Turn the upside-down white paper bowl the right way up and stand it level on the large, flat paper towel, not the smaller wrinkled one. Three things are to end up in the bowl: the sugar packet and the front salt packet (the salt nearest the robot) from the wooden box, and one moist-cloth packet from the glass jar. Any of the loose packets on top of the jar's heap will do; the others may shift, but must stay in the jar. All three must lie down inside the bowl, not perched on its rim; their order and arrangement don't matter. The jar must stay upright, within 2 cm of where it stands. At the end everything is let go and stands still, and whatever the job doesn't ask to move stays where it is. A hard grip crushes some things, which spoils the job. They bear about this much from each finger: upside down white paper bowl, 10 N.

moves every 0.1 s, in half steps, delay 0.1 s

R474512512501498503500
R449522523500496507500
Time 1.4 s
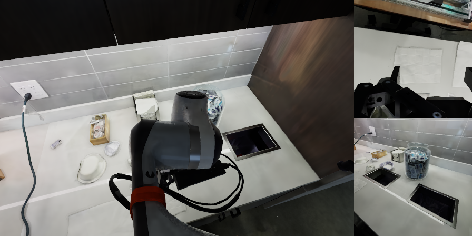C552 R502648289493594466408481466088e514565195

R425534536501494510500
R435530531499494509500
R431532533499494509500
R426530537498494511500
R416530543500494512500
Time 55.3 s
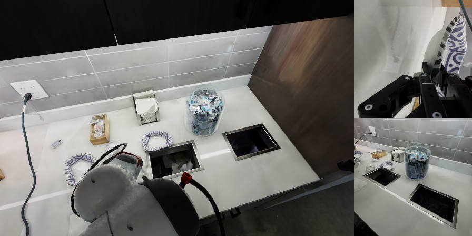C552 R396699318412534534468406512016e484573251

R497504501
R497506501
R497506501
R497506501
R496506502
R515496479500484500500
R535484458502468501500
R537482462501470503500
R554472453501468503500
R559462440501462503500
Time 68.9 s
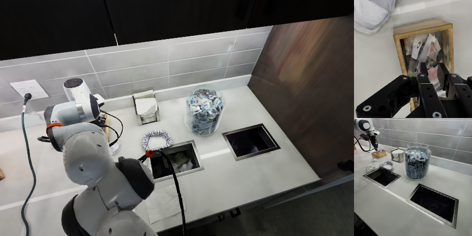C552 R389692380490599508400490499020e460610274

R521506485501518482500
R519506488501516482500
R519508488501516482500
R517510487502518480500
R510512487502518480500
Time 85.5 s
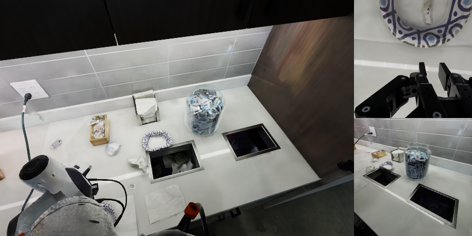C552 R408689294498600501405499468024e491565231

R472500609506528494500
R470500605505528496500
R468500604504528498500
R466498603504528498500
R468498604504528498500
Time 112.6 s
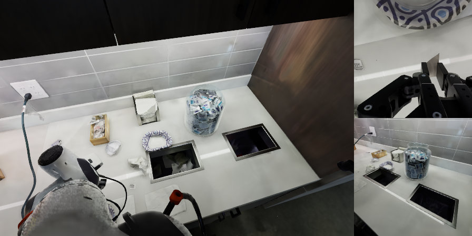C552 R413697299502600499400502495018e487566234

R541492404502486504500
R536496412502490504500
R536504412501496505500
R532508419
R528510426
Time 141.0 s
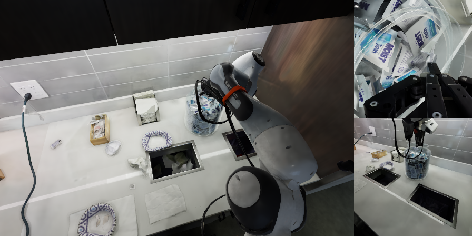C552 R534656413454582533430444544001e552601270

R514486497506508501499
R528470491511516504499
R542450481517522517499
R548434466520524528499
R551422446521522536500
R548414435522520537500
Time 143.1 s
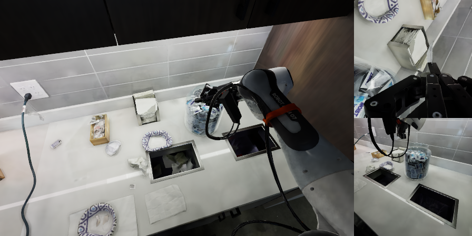C552 R519635377422559522444419516000e568595242

R413534439501470491499
R411538442502472489499
R432532457501480491499
R432536457501480491499
R431538456501478491499
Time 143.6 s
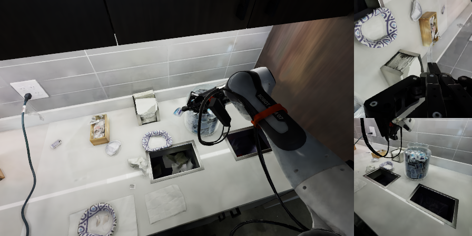C552 R506639369421561508440420505001e567595243

R420542450501476491499
R434536458501480491499
R430538458501480491499
R429538455501478491499
R421542448501476491499
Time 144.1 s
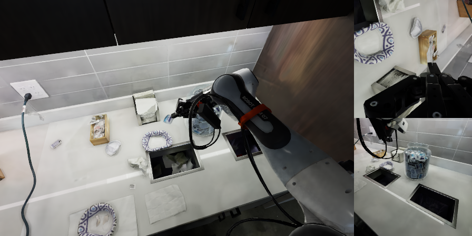C552 R494644362422562497438422496001e566595246

R437536457501480491499
R433538455501480491499
R430540453501478491499
R421544448502474489499
R437538457502480492499
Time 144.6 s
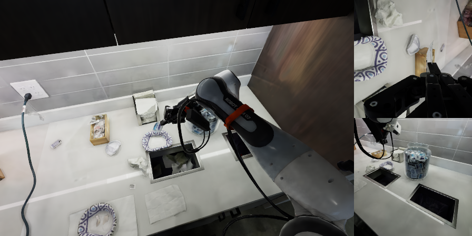C552 R481649355425564485437423486001e564595249

R435538456502480492499
R434540454502478492499
R428546450502476489499
R441540458501482491499
R439542459502480489499
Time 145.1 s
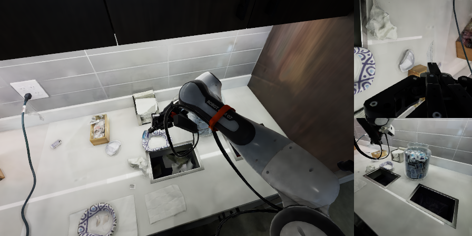C552 R468653348429566475439425476001e562596254

R437546457502478489499
R429550451502474489499
R443544459503480490499
R442546456503480490499
R443546452503478490499
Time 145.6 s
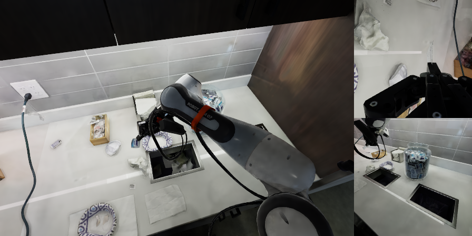C552 R456658342435568466441427466001e557596260

R437550446503476490499
R451544457502482492499
R450546451503480490499
R451548445503478490499
R447552436503474490499
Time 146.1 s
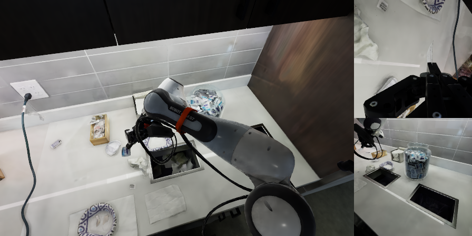C552 R446663334442570458445428457001e553597266

R445554428503470490499
R446556423505468491499
R449556423507468492499
R454556417507468492499
R460556415507468492499
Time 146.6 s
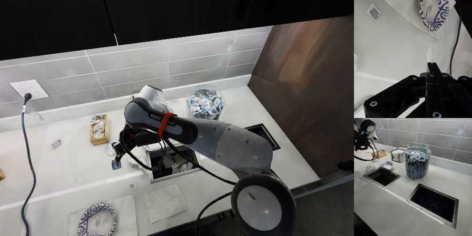C552 R434670321454572448453430446001e547598271

R464558413507468492499
R478546436507478492499
R480546432508478495499
R482546429508476495499
R478552419508474495499
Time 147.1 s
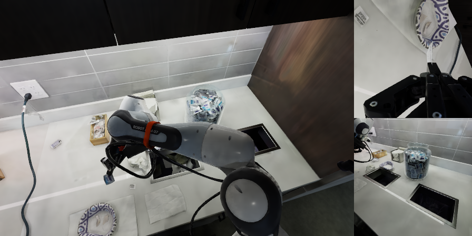C552 R428676309465574442463432437001e543598274

R482546433508480495499
R477548430508478495499
R476550427509476496499
R472552422509474496499
R476548434509480496499
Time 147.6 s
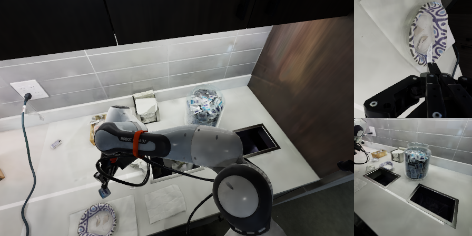C552 R424682296476575439473434430001e539598277

R477544442509482496499
R482540452508486498499
R486538457508488498499
R488536462508490498499
R490534466507492500499
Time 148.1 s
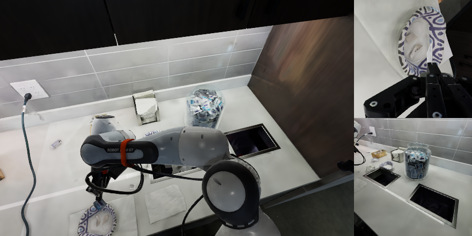C552 R420686287485576437481435426001e534599279

R490532471507494500499
R492530474507496500499
R493528477507496500499
R493528477507496500499
R493528477507496500499
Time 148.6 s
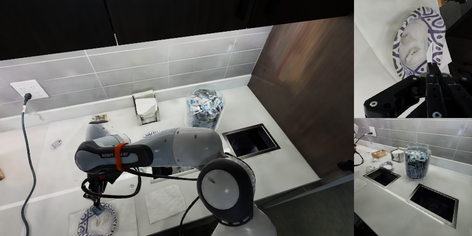C552 R419688283488577437484436425001e531599281

R493526480507498500499
R495522485507500500499
R497520489506502501499
R500518493506502501499
R500518493506502501499
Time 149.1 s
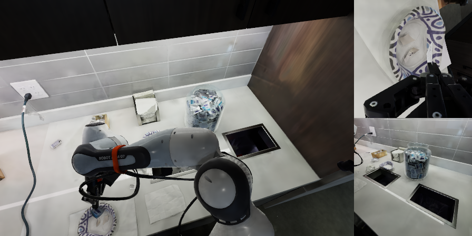C552 R418689282490577437486436424001e530599281

R500518493507504500499
R502516492504502500499
R506510494
R505506499
R503502502
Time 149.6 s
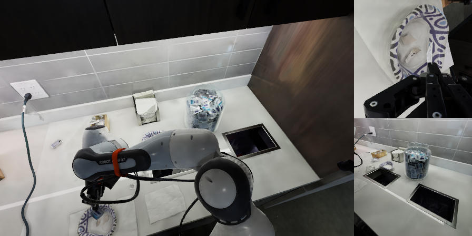C552 R418692280489578439487438423001e531599281

hold
hold
hold
hold
R501510494496502500499
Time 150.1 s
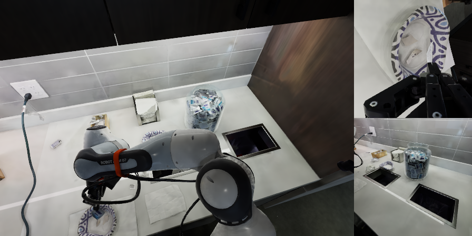C552 R418692281488578439486438423001e531599281

R501520487488500500499
R501520487488500500499
R499524483485500502499
R493522480483500506499
R493522477481500508499
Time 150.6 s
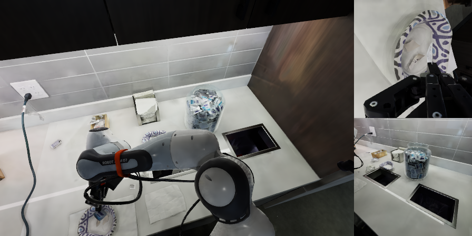C552 R420696280490577437484436425001e531601282

R491516480483500509499
R488512481483498509499
R488510481483498509499
R488512481483498509499
R489512484482498510499
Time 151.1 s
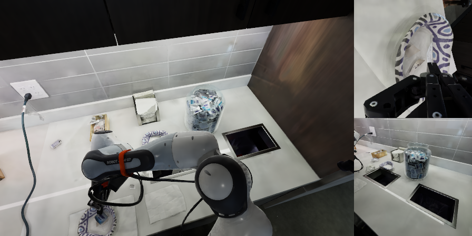C552 R420699277489573433483432429001e532604284

R489510484482498510499
R488506488485498510499
R486500492488498509499
R485496493490498508499
R486494496490498508499
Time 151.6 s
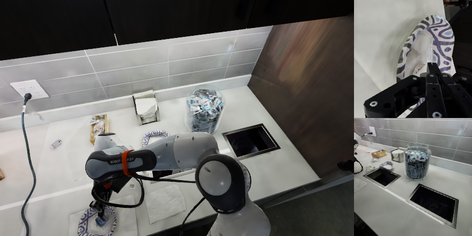C552 R420701276488570430484429432001e532607285

R486494496491498507499
R487494499491498507499
R490496501492500505499
R495496501
hold
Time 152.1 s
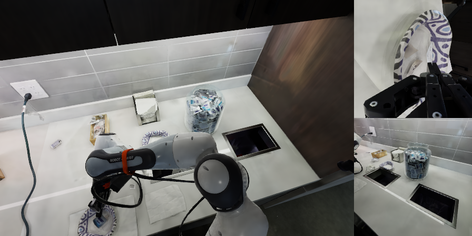C552 R418701275486567427487426434001e532608286

R503496499
R505498499
R505498499
R505498499
R504498500
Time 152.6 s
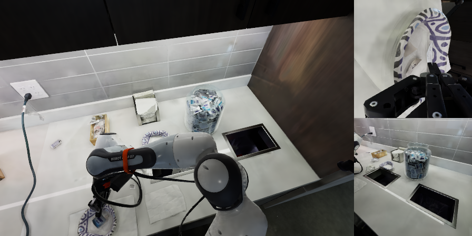C552 R418701275486566427487425435001e532609286

hold
hold
hold
hold
R502498501503500499525
R502498501503500499525
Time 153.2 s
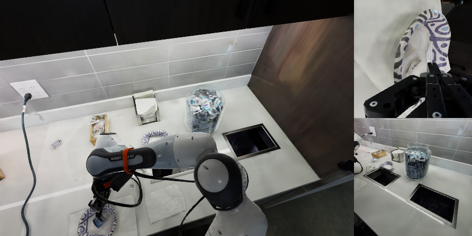C552 R418701275486566426487425435003e532609286

R502498501503500499523
R503500499501500498514
R503502499501500498506
R504502500
R504502500
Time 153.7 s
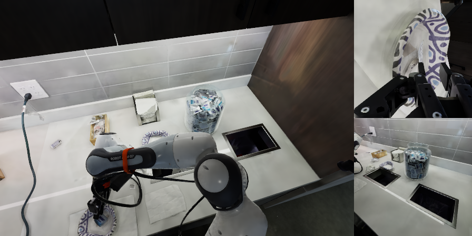C552 R418700275486567427487425435026e532609286

hold
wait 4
R502484508
R503466518
R503436525508500498500
R501412529515500498500
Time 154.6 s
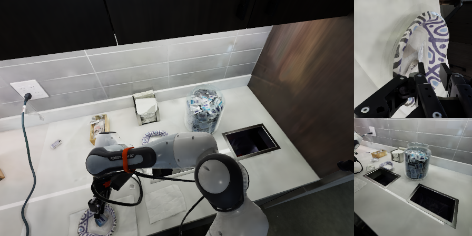C552 R419697277487567427487426434026e533606284

R500388523529502494500
R501374517538502490500
R503368511545502487500
R509372505548500487500
R511418502535500488500
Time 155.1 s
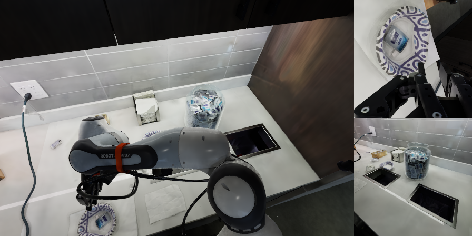C552 R418673281488581443486442420026e535595276

R511460502522502490500
R508494502509504493500
R504506500
hold
hold
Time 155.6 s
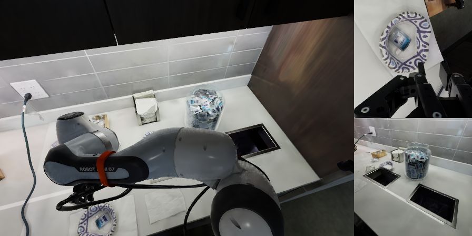C552 R420668281493587452484451414026e534586269

hold
R496498500
R494498499
R492498498
R492500498
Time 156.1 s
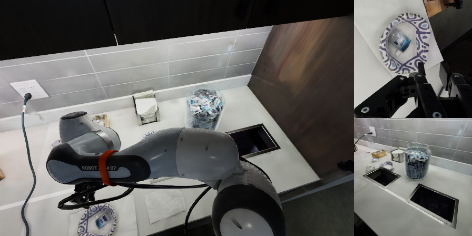C552 R420668281492587451483451415026e534586268

R494500499
R497500498
hold
hold
hold
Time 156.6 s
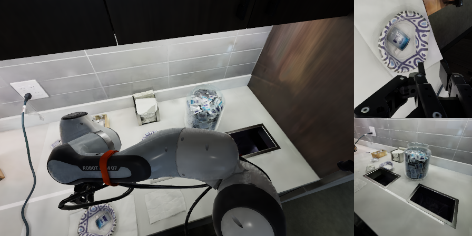C552 R420668281491587451483450415026e535587269

hold
hold
hold
hold
hold
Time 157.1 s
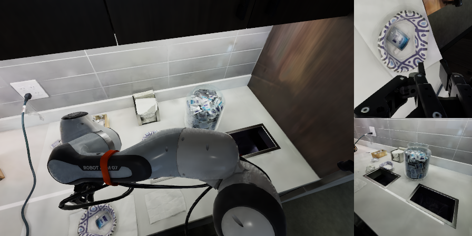C552 R420668281491586451483450415026e535587269

hold
hold
hold
hold
hold
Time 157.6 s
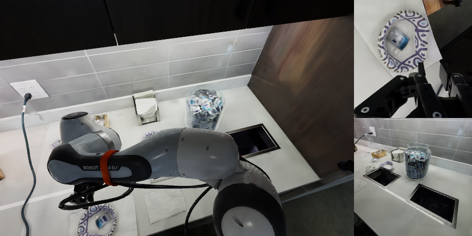C552 R419668281491586451483450415026e535587269

hold
hold
hold
hold
hold
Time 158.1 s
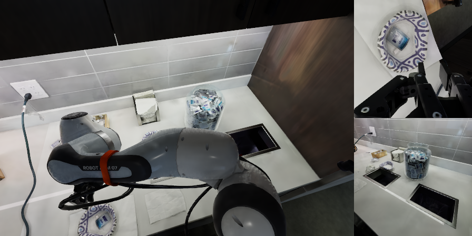C552 R419668281491586451483450415026e535587269

done
